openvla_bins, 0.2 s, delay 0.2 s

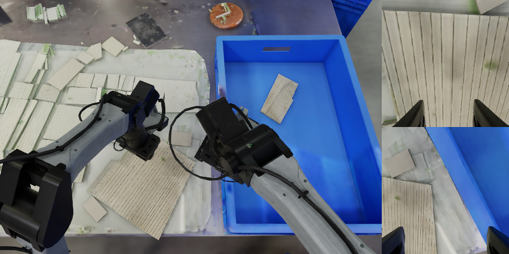R 69 73 656, -7 14 99, 87 49 -1, 70. L -134 70 800, 5 45 89, 85 45 -27, 43. Camera 810, 0 -42 -91

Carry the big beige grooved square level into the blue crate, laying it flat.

111 134 125 128 126 128 173 112 136 123 128 133 125 140
